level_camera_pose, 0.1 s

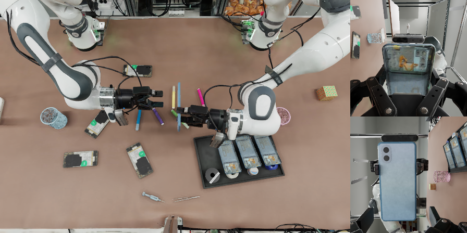R -54 732 331, 100 5 0, -5 100 -5, 85. L -2 721 267, -99 -1 13, 1 -100 1, 78. Camera 1063, -1 94 34, 100 1 0
R486683333600505500495600495085 L500680317401499513501400501078

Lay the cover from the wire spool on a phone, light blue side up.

R490681330600500500500600500085 L495681318401499513501400500051
